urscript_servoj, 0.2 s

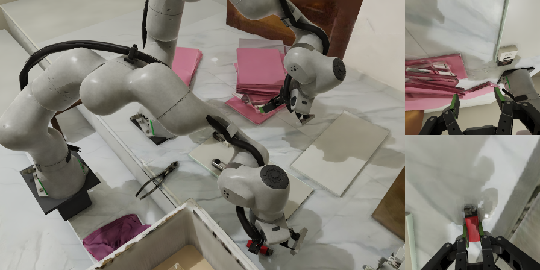R joints 43 50 -18 -86 19 133 -2, 623 116 14, -1 0 -100, 38 -93 0, 23. L joints 44 13 -13 -121 20 97 19, 303 500 166, -64 -4 -77, 7 -100 0, 73. Camera 879 -331 970, -54 47 -70, 66 75 0
servoj([0.7552, 0.8715, -0.3134, -1.4964, 0.3247, 2.3162, -0.0435]) # right
rq_move(188) # right
servoj([0.7682, 0.2350, -0.2248, -2.1135, 0.3447, 1.6922, 0.3278]) # left
rq_move(44) # left

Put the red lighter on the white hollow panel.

rq_move(255) # right
servoj([0.7708, 0.2541, -0.2205, -2.0673, 0.3505, 1.6609, 0.3424]) # left
rq_move(42) # left
